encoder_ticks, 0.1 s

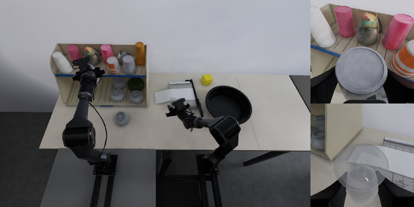R joints 37 96 -31 14 -31 -8, 347 -104 120, 77 38 -51, 45 -90 0, 48. L joints 7 86 -76 27 33 -30, 441 390 330, 76 32 -56, 35 -93 -5, 71. Camera -181 33 1017, 52 -2 -86, -1 -100 2
2465,3138,1699,2212,1694,1960,48,2126,3024,1184,2354,2426,1708,71

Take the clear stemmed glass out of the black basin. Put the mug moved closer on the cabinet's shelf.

2520,3193,1673,2179,1670,1982,4,2156,3116,1076,2377,2457,1681,30
